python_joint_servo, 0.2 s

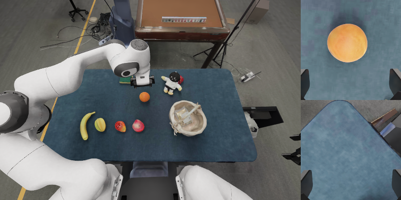R joints -31 -41 -26 -147 -18 108 42, 164 -565 323, 0 0 -100, -73 68 1, 85. L joints -129 -68 89 -116 70 98 64, 529 44 171, 0 2 -100, -13 99 2, 85. Camera 133 -16 848, 41 2 -91, 1 -100 -1
right.servo_j([-0.538, -0.715, -0.462, -2.560, -0.311, 1.882, 0.725])
right.gripper.move(0.085)
left.servo_j([-2.244, -1.181, 1.560, -2.019, 1.218, 1.703, 1.118])
left.gripper.move(0.085)

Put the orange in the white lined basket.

left.servo_j([-2.230, -1.223, 1.608, -2.066, 1.275, 1.762, 1.157])
